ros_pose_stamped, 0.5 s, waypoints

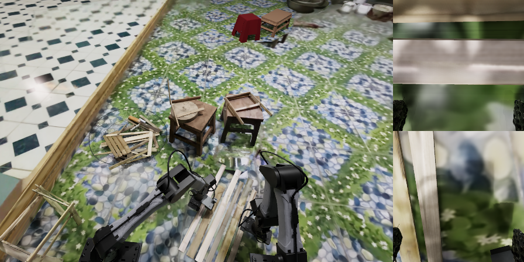R 158 -282 -193, 0 0 -100, -40 -91 0, 94. L 321 -1 -278, 1 0 -100, -92 40 -1, 89. Camera -87 15 843, 65 2 -76, 8 -100 3
right_pose: {position: {x: 0.1577, y: -0.2822, z: -0.1934}, orientation: {x: 0.978, y: -0.206, z: 0.002, w: 0.002}}
right_gripper: {position: 0.0936}
left_pose: {position: {x: 0.3206, y: -0.0006, z: -0.2784}, orientation: {x: -0.546, y: 0.838, z: -0.003, w: 0.002}}
left_gripper: {position: 0.0889}

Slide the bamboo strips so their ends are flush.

right_pose: {position: {x: 0.1582, y: -0.2821, z: -0.1929}, orientation: {x: 0.979, y: -0.205, z: 0.003, w: 0.001}}
right_gripper: {position: 0.0940}
left_pose: {position: {x: 0.3090, y: -0.0082, z: -0.2827}, orientation: {x: -0.554, y: 0.832, z: 0.012, w: 0.001}}
left_gripper: {position: 0.0891}
